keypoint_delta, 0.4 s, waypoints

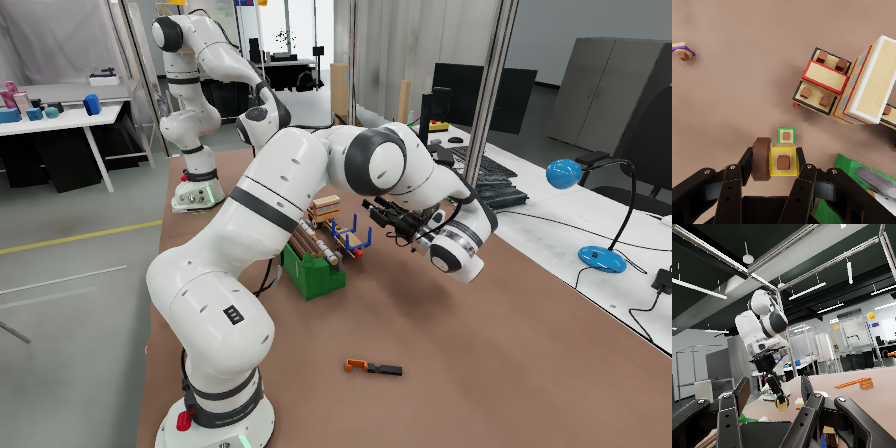R 107 478 887, -72 -26 64, 62 18 77, 64. L -182 589 1087, 16 96 21, 80 -1 -60, 51. Camera 716, 0 53 85, 100 0 0

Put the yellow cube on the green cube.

R500500500503501503497499497 L512526511468500525532499477
